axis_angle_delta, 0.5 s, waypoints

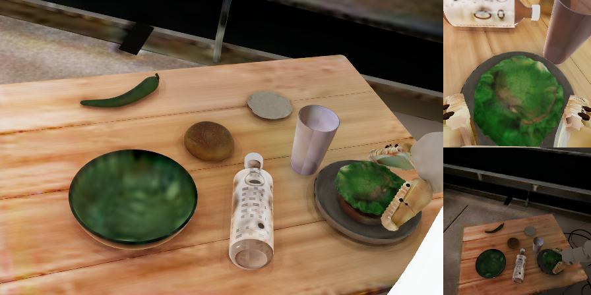R 470 -253 40, 17 69 -71, 97 -24 1, 139. Camera -110 220 704, 71 -24 -67, -20 -97 13

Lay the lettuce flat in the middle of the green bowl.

position: 0.1 -0.1 -0.1; rotation: -0.07 0.88 0.46 0.3; gripper: 11.7
